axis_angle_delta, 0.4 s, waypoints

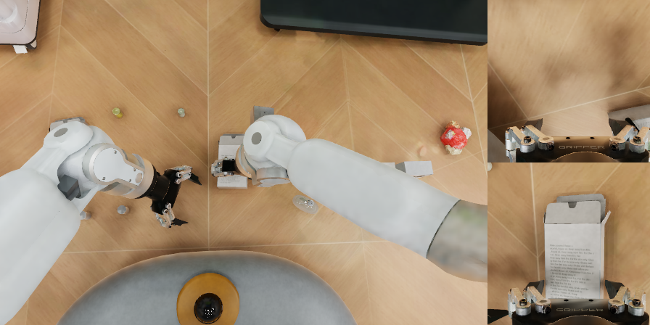R 435 -67 37, 1 13 -99, -7 -99 -13, 80. L 369 31 68, -17 -47 -87, 94 -35 1, 89. Camera 306 -3 776, 21 -12 -97, -5 -99 11

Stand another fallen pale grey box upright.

right position: -3.1 -0.3 0.0; rotation: 0.01 0.12 0.99 25.4; gripper: 7.5
left position: 0.0 0.0 0.0; rotation: 0.68 -0.37 -0.63 0.2; gripper: 9.0
